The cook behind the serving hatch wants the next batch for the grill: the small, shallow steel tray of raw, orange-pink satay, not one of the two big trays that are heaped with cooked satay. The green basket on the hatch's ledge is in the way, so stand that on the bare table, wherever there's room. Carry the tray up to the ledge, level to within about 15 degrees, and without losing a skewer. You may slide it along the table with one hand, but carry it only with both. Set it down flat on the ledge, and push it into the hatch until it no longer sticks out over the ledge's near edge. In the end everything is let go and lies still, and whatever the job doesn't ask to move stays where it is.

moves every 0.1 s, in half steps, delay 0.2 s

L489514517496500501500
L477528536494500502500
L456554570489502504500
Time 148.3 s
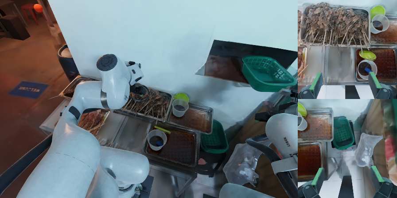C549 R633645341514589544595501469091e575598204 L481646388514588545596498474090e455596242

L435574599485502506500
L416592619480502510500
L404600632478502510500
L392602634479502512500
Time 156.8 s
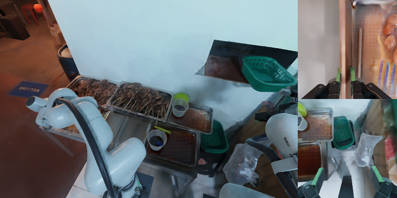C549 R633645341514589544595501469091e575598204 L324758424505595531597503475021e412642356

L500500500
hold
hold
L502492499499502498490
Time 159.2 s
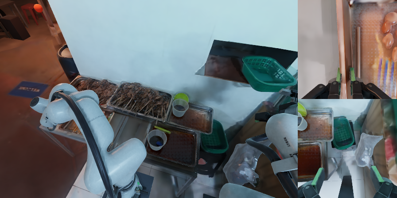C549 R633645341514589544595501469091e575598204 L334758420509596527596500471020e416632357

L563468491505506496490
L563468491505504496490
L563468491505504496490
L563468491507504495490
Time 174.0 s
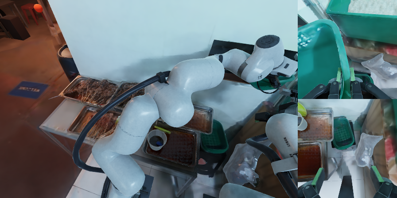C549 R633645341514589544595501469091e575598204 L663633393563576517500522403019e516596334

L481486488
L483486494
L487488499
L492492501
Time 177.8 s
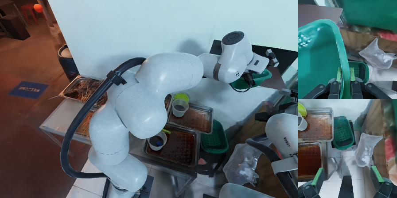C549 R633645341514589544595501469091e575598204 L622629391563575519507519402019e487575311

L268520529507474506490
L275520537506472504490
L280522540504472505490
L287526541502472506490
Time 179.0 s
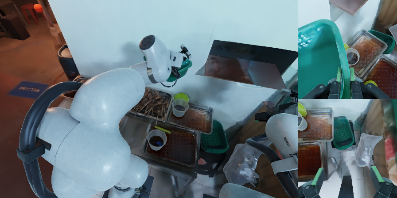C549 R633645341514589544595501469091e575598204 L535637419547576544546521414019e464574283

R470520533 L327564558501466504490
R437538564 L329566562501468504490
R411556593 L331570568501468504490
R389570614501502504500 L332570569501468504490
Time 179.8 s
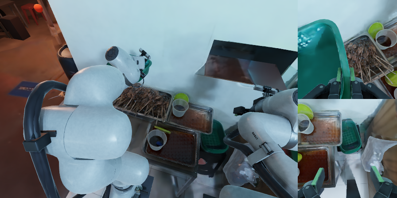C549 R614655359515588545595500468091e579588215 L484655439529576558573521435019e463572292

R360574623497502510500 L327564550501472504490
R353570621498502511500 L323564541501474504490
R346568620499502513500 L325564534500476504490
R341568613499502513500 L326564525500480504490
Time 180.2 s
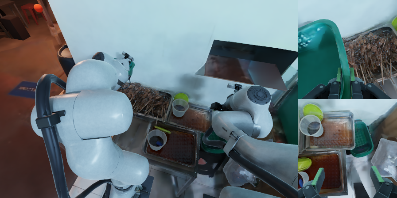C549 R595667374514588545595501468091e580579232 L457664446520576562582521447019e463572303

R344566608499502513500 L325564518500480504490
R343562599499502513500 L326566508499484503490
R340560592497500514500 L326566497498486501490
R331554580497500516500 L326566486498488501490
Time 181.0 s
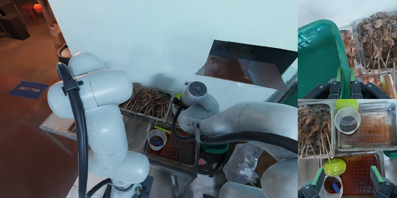C549 R546684395504589544595511470091e582574271 L403682444506576564591523465019e460577325

R312542534496498525500 L331566452499496498490
R313552525495498521495 L330568451499494498490
R313560521494498519495 L332572452499494498490
R316570518495498515490 L339588453
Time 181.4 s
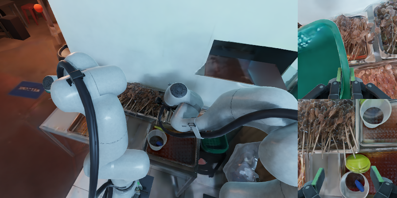C549 R520689398493589545594521473091e586577289 L376691436503576565592523468019e454582335

R321578518496498512495 L346602455499496498490
R327586516499500509488 L369632459
R330592514500500506492 L390654464499496498490
R334598513501502504485 L433678476
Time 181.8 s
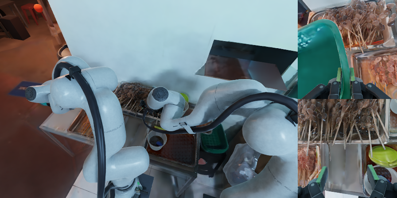C549 R494698398485589543593528475079e583587306 L353702427500576565593524471019e445592346

R336602512503502503491 L466690483
R342608510504502500482 L490688491
R345612509506502500489 L502680493
R352612509506502500482 L502644493
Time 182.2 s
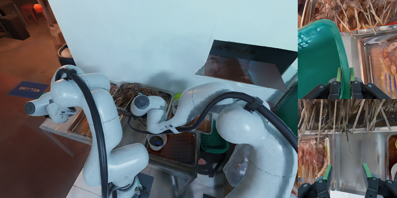C549 R471712396483589543592530475060e571599317 L345728424500577564593524472019e435606355

R356610509508502499490 L497612493
R378592511508502499488 L493574494
R401574514508502499495 L492548496
R434544518506504500500 L498530494
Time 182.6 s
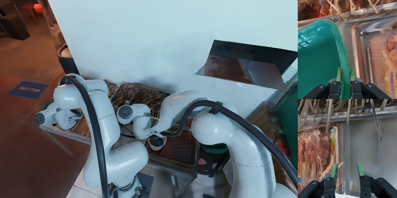C549 R452727394483589543592530476040e557614322 L346748423500577564593524471019e429617360

R461520521506504500500 L503524490
R480504520506504500500 L505522490
R489498517506502500500 L506520487
R492498512506502498500 L506518487
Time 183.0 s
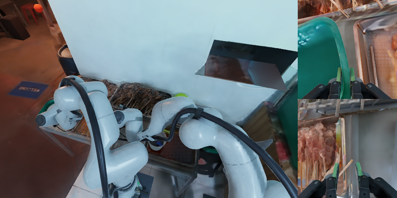C549 R445733394483588544592530475037e551623323 L345749424500576565593524471019e428620361

R493500505 L506518487
R494502500 L507516489
R495504498 L508516488
L508516488
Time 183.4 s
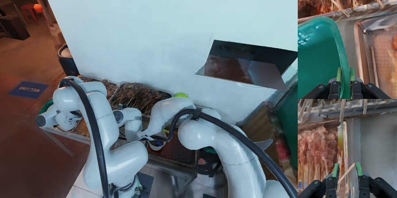C549 R444733396484587546592530475037e550624323 L344749424500576565593524472019e427620360

L508516488
R503500503 L508516488
L508516488
L508516488
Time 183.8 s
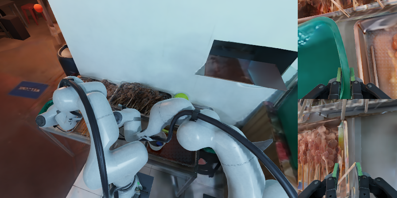C549 R444733396484587546592530475037e549624323 L344749424500576565593524472019e427620360

L508516488
L508516488
L508516488
L508516488
L508516488
L508516488
L508516488
L508516486
L508516488
L508516486
L508516486
L508516488
R500500496 L508516486
R496520506 L507512489497500497522
R492542518502500499500 L504508492497500497522
R484576536504500500500 L502506495497500497522
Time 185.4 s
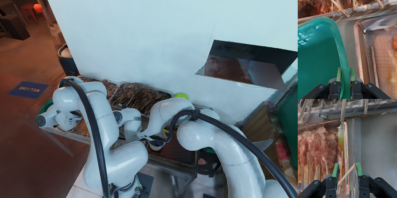C549 R444733396484587546592530475037e549625323 L344749424500576565593524472019e427620360

R475602554506500500500 L501500497497500497513
R466614564508500499500 L500484494
R459616567509498501500 L501470487
R457598561507496502500 L502454478
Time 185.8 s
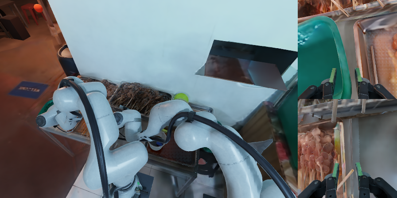C549 R444744400486588546592529473037e547634324 L344750424500576565593524471040e427620360

R457582557507496502500 L504438471
R465552543507496502500 L511426466498496494500
R471532530505498502500 L518420461498496494500
R500500500500500500500 L500500500500500500500
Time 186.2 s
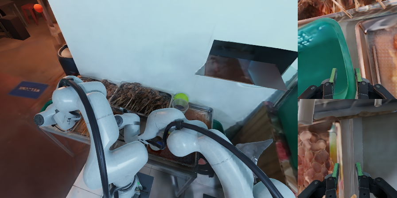C549 R442754407486587547592529474037e543647325 L342745424500576565592525471040e427618359

L500500500
R500498496 L503514501
R500498496 L499508496
R500498496 L498502494
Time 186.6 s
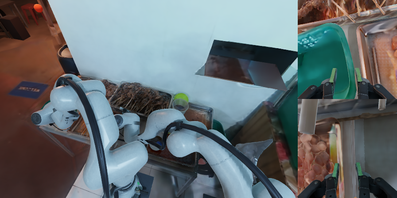C549 R442755407485587548592530474037e543648325 L342743423500576565592525471040e428616358

R500498496 L498498494
R500498496 L498498494
R500498496 L500500494
R500498496 L500500496
R500498496
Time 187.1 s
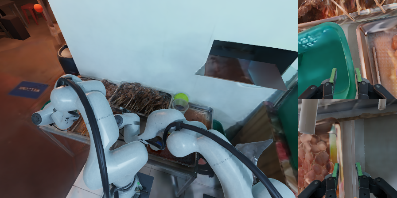C549 R442755407485587548592530474037e543648325 L342743423500576565592525471040e427616358

R500498496
R500498496
R500498496
L501496497
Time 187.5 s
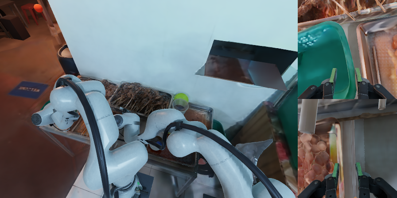C549 R442755407485587548592530474037e543648325 L341744423499576565592525471040e427617358

L501496497
L502496499
L502496499
L502496499
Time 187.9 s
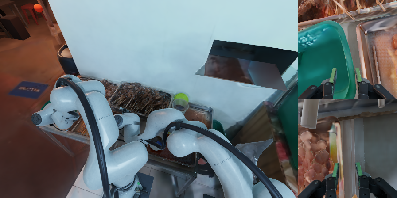C549 R442754406486587547592529474037e543648325 L342744423499576565592525471040e427616358

L502496499
L502496499
hold
hold
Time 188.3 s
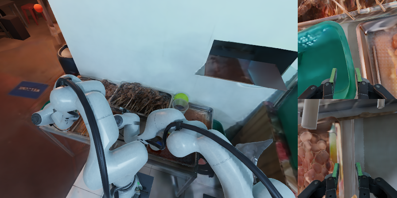C549 R442754407486587547592529474037e543647325 L341743423499576565592526471040e427616358

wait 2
R494492500504500500500 L504488492
R487484499508500499500 L504476488
R478486500512500498500 L506460481
R471490502514500497500 L507450474
R477494507512500498500 L515448465493498494500
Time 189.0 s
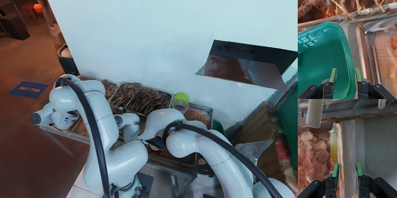C549 R441754406486586549592529475037e542647324 L342741422500576565592526470040e427614357

R485496512510502498500 L521452458490498491500
R491506522508502499500 L532462454484496487500
R496514529506502500500 L540472453480496482500
R495522532506502500500 L548484452477496479500
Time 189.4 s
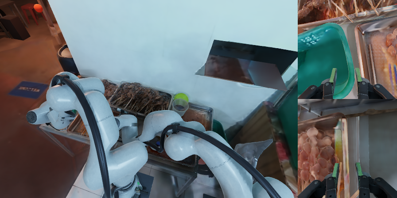C549 R438753405486585551592530476037e540647322 L342735417501578562593523470040e429609354

R492528531 L552490455474498478500
R491530527 L552494455474498476500
R490528525 L550494456474498476500
R491522522 L548494456476498475500
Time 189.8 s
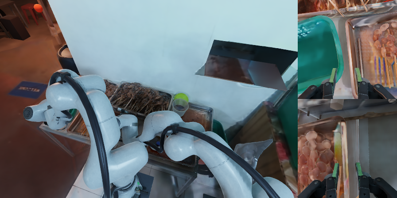C549 R439755407486585551592530475037e540649322 L348733410508585552594511468040e432604352

R491516521 L548492456476496475500
R492512518506498498485 L548492456474496476500
R492510518506498498485 L549492454473496474500
R491510516504498499466 L550492456473496474500
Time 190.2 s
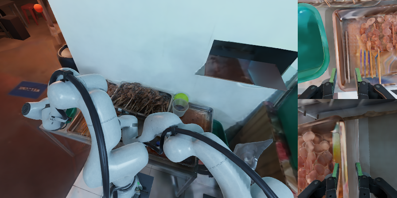C549 R439756408486584552592530475034e539652322 L354733404517590540595497468040e434603352

R493510515504498499477 L548490456474496476500
R493506515504500499478 L543490460474496478500
R497504516504500499488 L540490464477498479500
R500504513502500499488 L528490477484498485500
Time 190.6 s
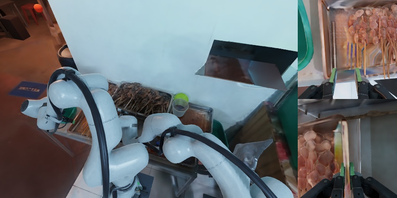C549 R438757408486584552592530476012e539654322 L360733397526592529594482470040e435602352

R500504513502500499488 L517490487490498491500
R506488504500502496490 L509490496493498494500
R509472496497502493490 L506490500496498495500
R527470486497502493490 L506490500496498495500
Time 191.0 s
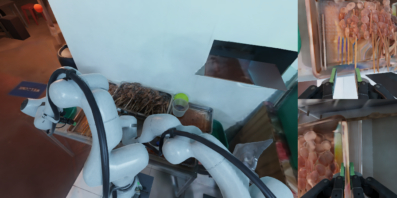C549 R437757409486584553593530477012e539655321 L363733394530592524593477472040e436602352

R540466476497502493490 L504490500
R558468467498502494490 L503490501
R573468460500504494490 L501494502
R585468458500504496490 L497498503
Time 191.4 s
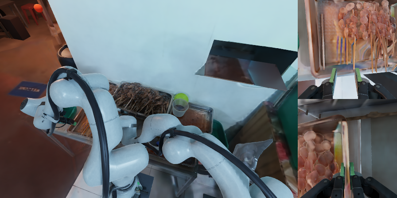C549 R438757407488584552593528476012e539652322 L364732394532592523593475473040e436602353

R591468457 L496502501
R596470455 L496504501
R600470454 L496506500
R601470451497504497490 L497506499
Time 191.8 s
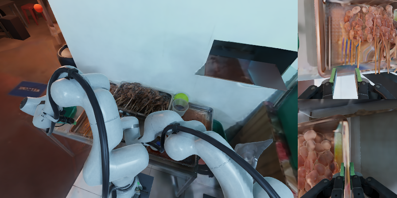C549 R446757403489584553593528475012e541642322 L364731394532592523593474473040e437602353

R601470449497504497490 L497506499
R596472449497506497490 L497506499
R592472450 L496504501
R577478460498504501490 L496502501
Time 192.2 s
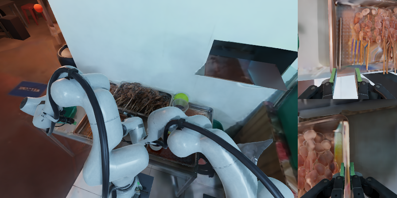C549 R453757399490584553593527474013e543635322 L364731394532592522593474473040e437602353

R562486471500502504490
R548492480500502506490
R539500485500502506490
R537500484
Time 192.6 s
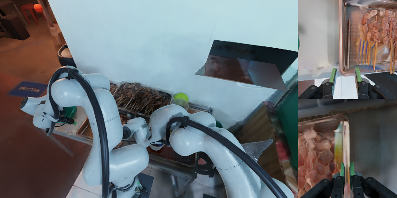C549 R458757396490584554592528474012e544630322 L364732394532592522593474473040e436602353

R537500484
R537500484
R537500484
R537500484
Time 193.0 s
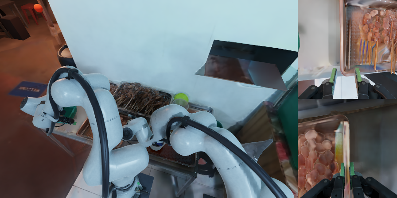C549 R458757396488583555592530475012e545630322 L363732394532592522593474473040e436603354

R537500484
R537500484
R537500484
R531498486 L505518509
R527498488 L508538516
R523498487 L511568530
R517498489 L511592541501502502500
R514498491 L507602542
R510498492 L506604538
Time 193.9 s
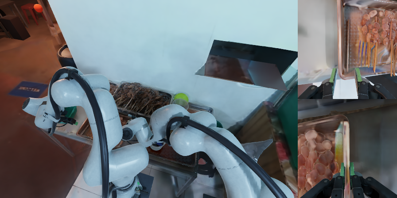C549 R458757396488583555592530475012e545630322 L366737397534591522592472472040e435605355

R504498494 L503592531502500506500
R500498496 L503580525503500507500
R500498496 L499566520505500507500
R500498496 L500556517505500507500
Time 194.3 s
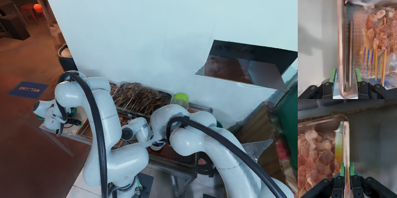C549 R458757396488583555592530475012e545630322 L370750401535591520592471472040e433613360

R500498496 L496540512505500507500
R500498496 L493528509505500507500
R500498496 L489518506505500507500
R500498496 L487512505505500507500
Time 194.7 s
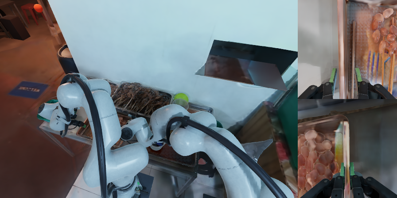C549 R458757396488583554592530474012e544630322 L371756403535591521592471472040e432616361

R501498497 L489512504505500507482
R501498497 L489512504505500507482
R501498497 L493510503502500506485
R501498497 L497508499
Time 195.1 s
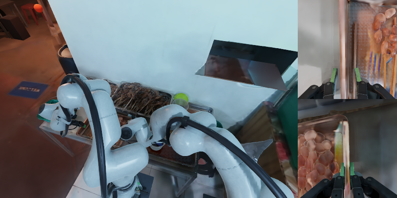C549 R458757396489584554592530473012e544630322 L370757403534592522592473472027e432617362

R501498497 L500504500
R501498497
R501498497
R501498497
